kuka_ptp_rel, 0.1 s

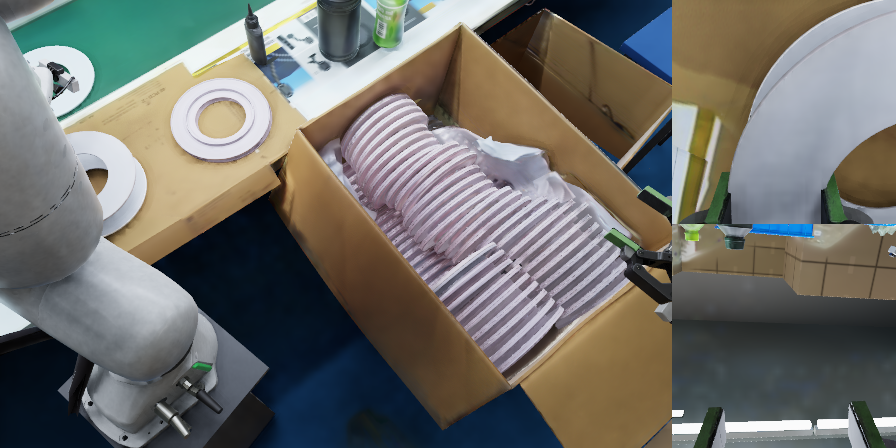R joints -12 18 2 -131 85 88 26, 504 -123 256, 8 100 0, -99 8 -14, 71. L joints 9 9 62 -153 -20 156 86, 105 710 61, 0 1 -100, 9 -100 -1, 50. Camera 35 -7 863, 33 26 -91, 62 -78 0

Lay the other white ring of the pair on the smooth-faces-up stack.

R: GRIP(71.7)
L: GRIP(10.4)
